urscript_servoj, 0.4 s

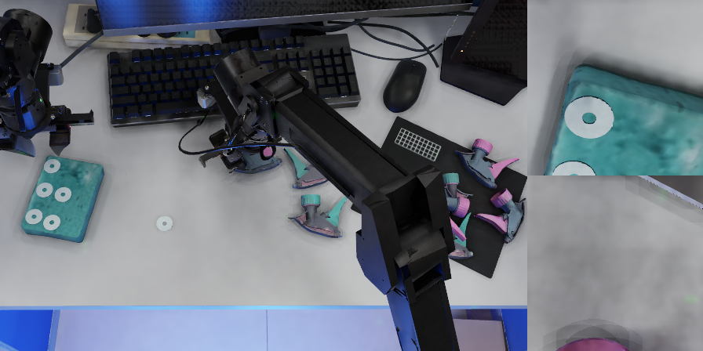R joints 30 131 111 -52 0 -4, 449 -48 29, 23 15 -96, 54 -84 0, 31. L joints -8 122 110 -76 -1 -13, 414 247 87, -1 1 -100, 8 -100 -1, 32. Camera -8 -12 870, 43 -8 -90, -3 -100 7
servoj([0.5277, 2.2944, 1.9413, -0.8996, -0.0025, -0.0660]) # right
rq_move(164) # right
servoj([-0.1406, 2.1223, 1.9184, -1.3248, -0.0089, -0.2251]) # left
rq_move(164) # left

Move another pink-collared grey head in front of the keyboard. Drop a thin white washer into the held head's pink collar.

servoj([0.5299, 2.3900, 2.0795, -1.0448, 0.0031, -0.0738]) # right
rq_move(125) # right
servoj([-0.1406, 2.1223, 1.9173, -1.3226, -0.0051, -0.2223]) # left
rq_move(162) # left
